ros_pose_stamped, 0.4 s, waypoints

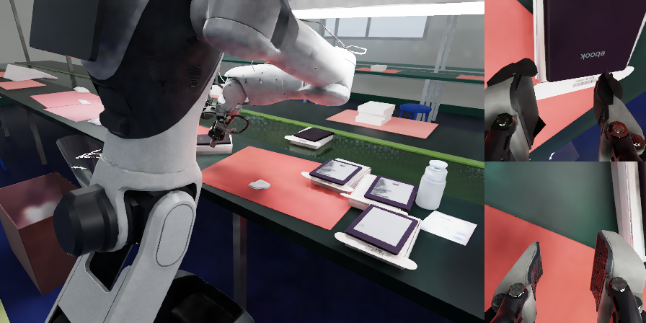R 281 141 90, 2 51 -86, 79 51 33, 39. L 416 320 124, -19 -22 -96, -59 -76 29, 39. Camera -421 -605 460, 69 60 -40, 66 -76 0
right_pose: {position: {x: 0.2807, y: 0.1411, z: 0.0904}, orientation: {x: -0.429, y: -0.863, z: -0.244, w: 0.109}}
right_gripper: {position: 0.0386}
left_pose: {position: {x: 0.4157, y: 0.3197, z: 0.1237}, orientation: {x: 0.936, y: -0.321, z: -0.054, w: 0.136}}
left_gripper: {position: 0.0392}

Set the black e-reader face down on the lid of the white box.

right_pose: {position: {x: 0.2767, y: 0.1364, z: 0.0893}, orientation: {x: -0.432, y: -0.862, z: -0.238, w: 0.114}}
right_gripper: {position: 0.0376}
left_pose: {position: {x: 0.4152, y: 0.3250, z: 0.1254}, orientation: {x: 0.937, y: -0.318, z: -0.053, w: 0.132}}
left_gripper: {position: 0.0383}
